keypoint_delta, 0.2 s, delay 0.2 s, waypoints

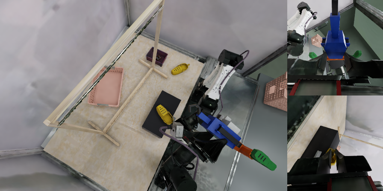R 178 874 90, -72 50 -49, -40 -87 -29, 14. L 246 512 14, 71 -21 68, 12 -91 -40, 62. Camera 1007, 0 95 31, 100 0 0

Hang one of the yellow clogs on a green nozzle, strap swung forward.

R489474502497478485502504506 L500501500495535517504462485
